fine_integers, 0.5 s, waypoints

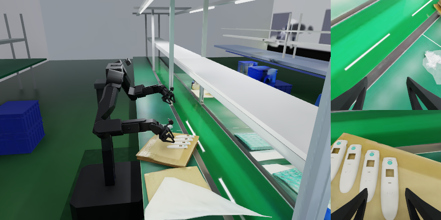R 372 -465 104, 78 -8 -63, -11 -99 -1, 58. L 471 163 150, 52 -53 -67, -71 -71 1, 63. Camera 139 -1820 810, 13 93 -34, 99 -13 0
37170,-46455,10448,27906,-1663,13394,5824,47051,16294,14997,24165,-9941,10647,6268

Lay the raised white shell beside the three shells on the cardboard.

34769,-46536,14837,27648,-1523,13634,9995,47069,16285,15015,24173,-9944,10622,6260
